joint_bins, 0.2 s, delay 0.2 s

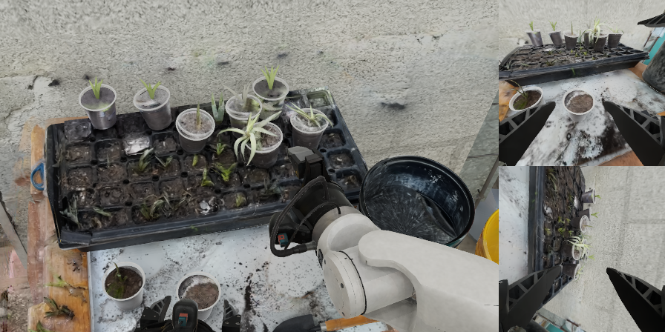R joints -48 -27 22 -115 -20 40 6, 531 -192 234, 92 15 -37, 37 6 93, 78. L joints 79 -64 -28 -111 -46 23 54, 406 -18 107, 82 -23 -52, -27 -96 0, 82. Camera -6 -8 951, 61 -13 -78, -18 -98 2

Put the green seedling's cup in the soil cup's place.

128 128 128 128 128 128 128 238 135 131 115 125 131 131 117 254
